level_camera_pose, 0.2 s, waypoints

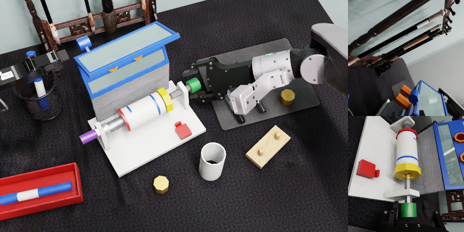R 42 780 502, -90 43 7, -32 -76 57, 43. L -215 647 466, 77 27 58, 48 -85 -24, 42. Camera 840, 0 88 48, 100 0 0
R510695376410543507468424557043 L446662366577527558548415476042

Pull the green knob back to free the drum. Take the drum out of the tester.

R511696375410544507468425557044 L444660365574544551564431468042
